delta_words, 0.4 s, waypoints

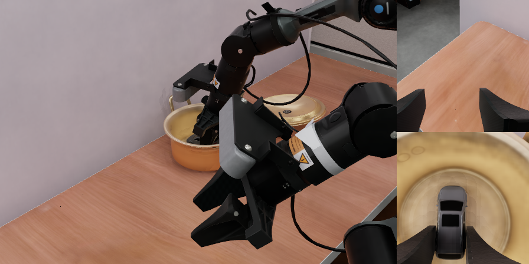R 13 573 907, -25 95 15, 50 -1 87, 29. L 0 414 482, -78 62 2, 3 0 100, 55. Camera 615, -1 53 85, 100 2 0

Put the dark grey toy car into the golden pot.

R left 3 down 13 away 1 tipleft 1 close 29 L right 0 open 1
